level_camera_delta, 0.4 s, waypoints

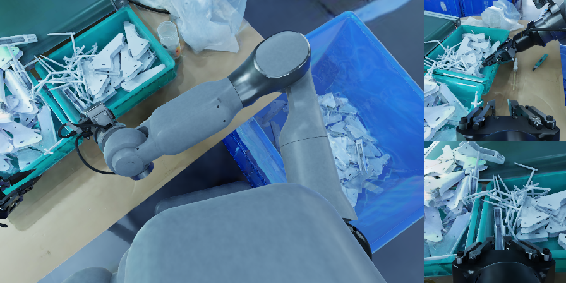R -352 753 266, -62 61 50, 72 19 67, 14. L -417 676 85, 44 64 63, 82 0 -57, 21. Camera 857, 0 97 24, 100 0 0

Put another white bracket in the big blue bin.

R469532523500500500501 L500500500500500500501
